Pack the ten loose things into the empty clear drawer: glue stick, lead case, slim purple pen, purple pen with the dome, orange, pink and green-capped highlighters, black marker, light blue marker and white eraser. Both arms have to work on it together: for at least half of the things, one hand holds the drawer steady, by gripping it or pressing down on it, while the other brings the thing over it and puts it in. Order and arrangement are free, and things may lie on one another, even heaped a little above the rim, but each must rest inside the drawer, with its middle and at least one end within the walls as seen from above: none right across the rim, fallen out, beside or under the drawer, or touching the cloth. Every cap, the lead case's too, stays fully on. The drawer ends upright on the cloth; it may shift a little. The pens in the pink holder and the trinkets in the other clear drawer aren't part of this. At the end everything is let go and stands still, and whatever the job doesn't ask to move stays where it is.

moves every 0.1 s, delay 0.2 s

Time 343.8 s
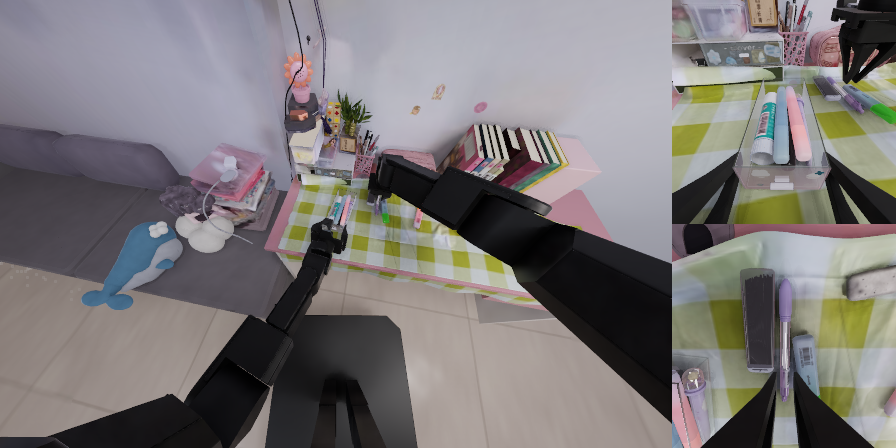C559 R541639361503600509598499480015e578565299 L500640335530525592595500469071e445607229

R500498502
R500498501
R500499501
R499506502
R499511503
R499512502
R500510501
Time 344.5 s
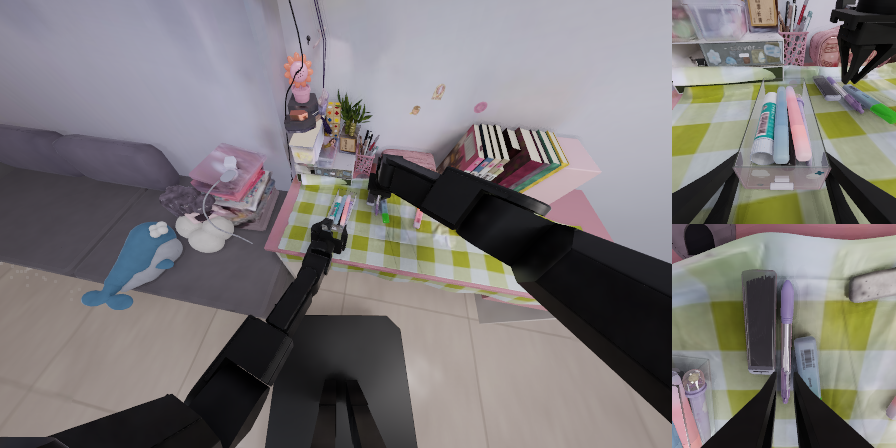C559 R540641362502599510598500480015e577565299 L500640335530525592595500469071e445607229

R501510500
R501511498
R500510497
R500511496
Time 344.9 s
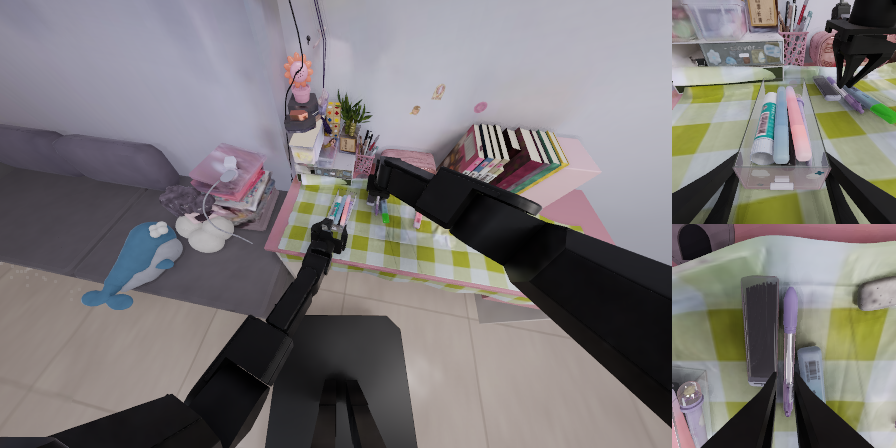C559 R540643363502599510598500480015e575566299 L500640335530525592595500469071e445607229

R501512495
R501511494
R501509494
R499506496
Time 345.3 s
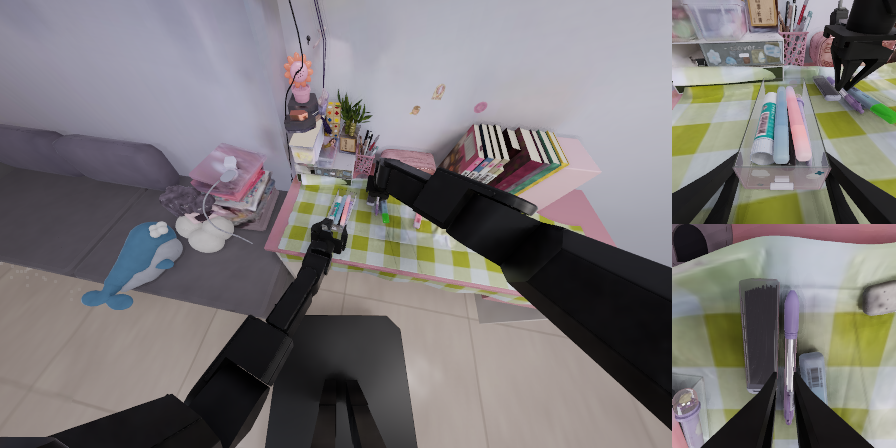C559 R540645364502599510598500480015e574566299 L500640335530525592595500469071e445607229

R499506496500500500485
R499505496500500500485
R499506495499500500493
R499505495499500500493
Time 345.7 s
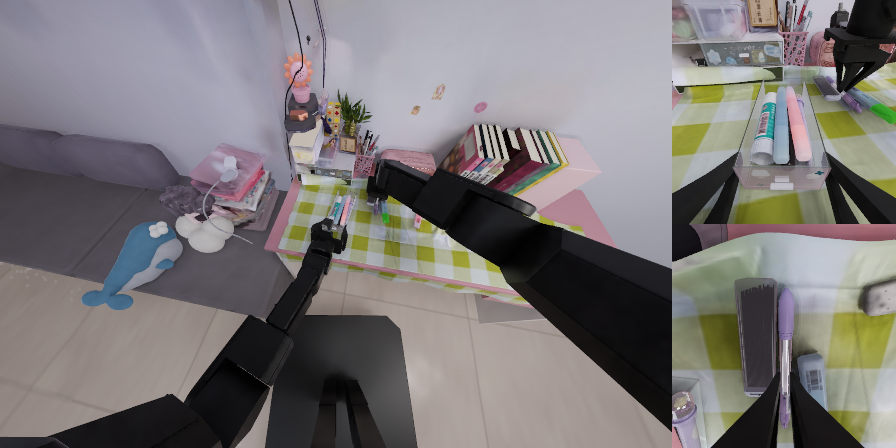C559 R540646364503599511598500480008e573566299 L500640335530525592595500469071e445607229

R499505495499500500493
R499505496
R499505496
R499505496
R499504496
R499504496
R499496496
R499487496
R500469499
R501452505
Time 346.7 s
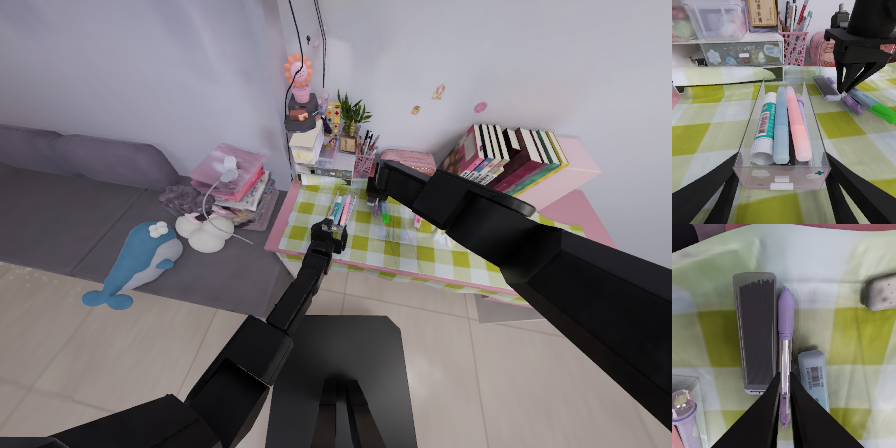C559 R538645361501600508598501479008e574566299 L500640335530525592595500469071e445607229

R497455505504500499493
R484462503505501498493
R476469501505500499493
R472479498504500499493
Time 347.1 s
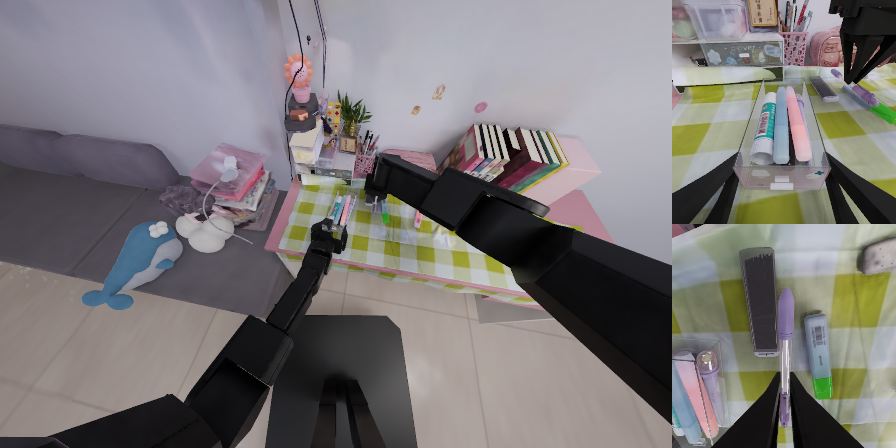C559 R536635357501600506597500475008e577566299 L500640335531525592595500468071e445607229

R464484496504500500493
R459488493503500500493
R461491490502501500493
R466492491502502499493
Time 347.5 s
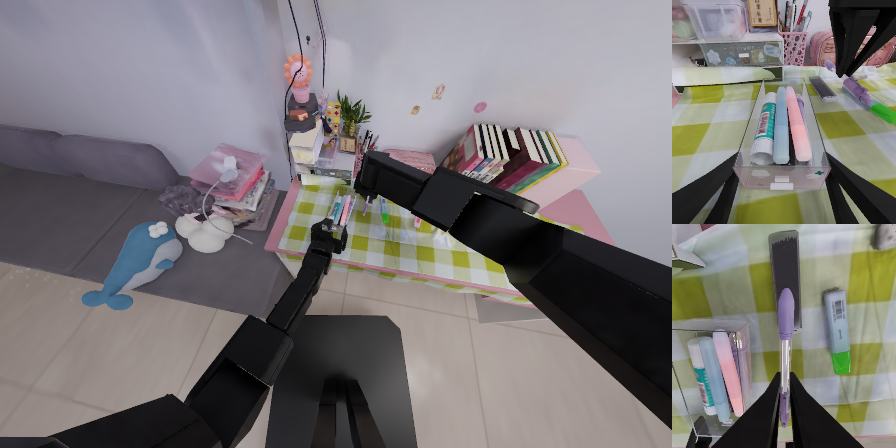C559 R524631353502600507596501471008e572566300 L500640335530525592595500469071e445607229

R470493492
R479496495502500499493
R487504497
R492510498
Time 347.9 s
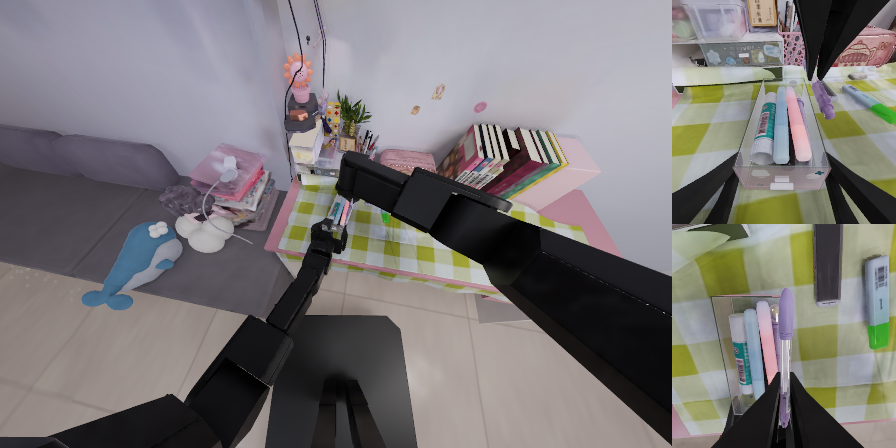C559 R512629349502600508595501468008e563567300 L500640335530525592595500469071e445607229

R493511498501501499493
R496510499
R499503504
R502501506
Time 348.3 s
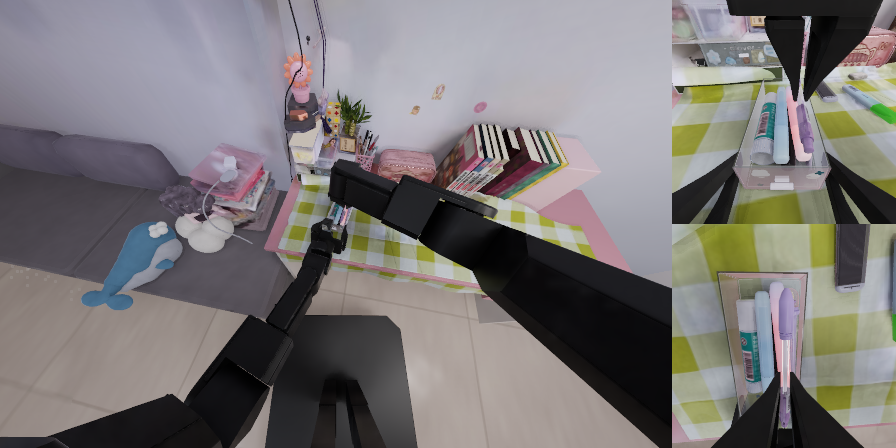C559 R508634346503600508595500468008e559569299 L500640335530525592595500469071e445607229

R503502507
R503505505
R502506504
R502505504
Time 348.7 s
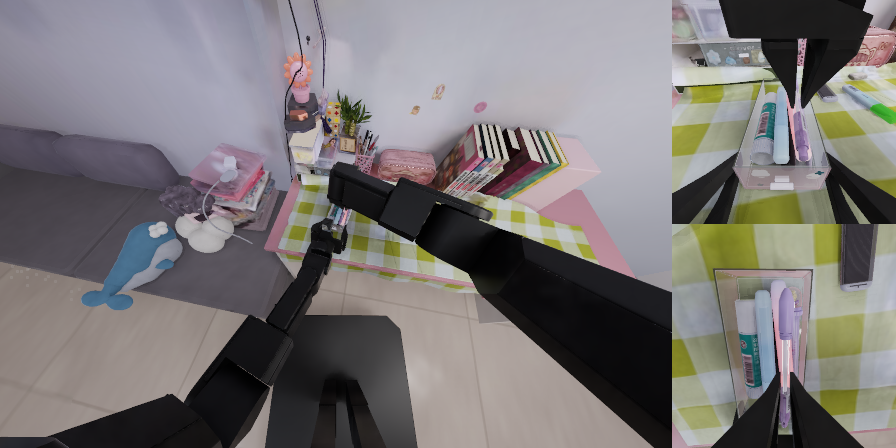C559 R508636347503600509595500468008e558571298 L500640335530525592595500469071e445607229

R502503505
R502500505501501500514
R502499505501501500509
R503499504500501499507
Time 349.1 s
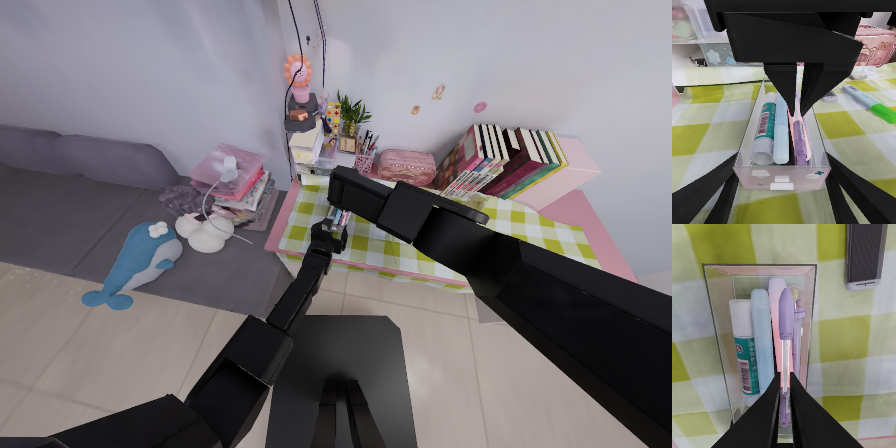C559 R508638347503600509595500468009e557572297 L500640335530525592595500469071e445607229

R502498504
R502497505
R501496506
R501496505
